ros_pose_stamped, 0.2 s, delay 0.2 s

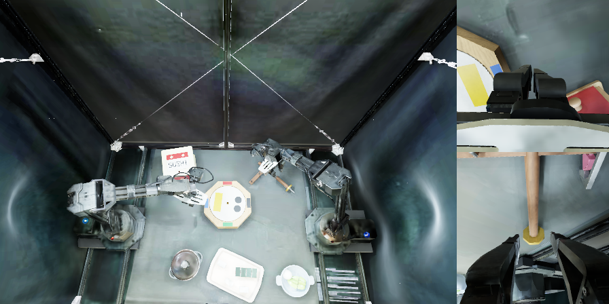R 258 -251 77, -22 -35 -91, 71 -70 9, 35. L 94 154 133, 1 4 -100, 28 96 4, 0. Camera -206 -10 1247, 44 0 -90, 2 -100 1
right_pose: {position: {x: 0.2576, y: -0.2512, z: 0.0770}, orientation: {x: 0.904, y: 0.371, z: -0.174, w: 0.121}}
right_gripper: {position: 0.0353}
left_pose: {position: {x: 0.0940, y: 0.1541, z: 0.1333}, orientation: {x: 0.144, y: 0.989, z: 0.022, w: 0.003}}
left_gripper: {position: 0.0000}

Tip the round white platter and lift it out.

right_pose: {position: {x: 0.2584, y: -0.2474, z: 0.0826}, orientation: {x: 0.904, y: 0.376, z: -0.165, w: 0.116}}
right_gripper: {position: 0.0364}
left_pose: {position: {x: 0.1203, y: 0.0918, z: 0.1248}, orientation: {x: -0.027, y: 1.000, z: 0.000, w: 0.001}}
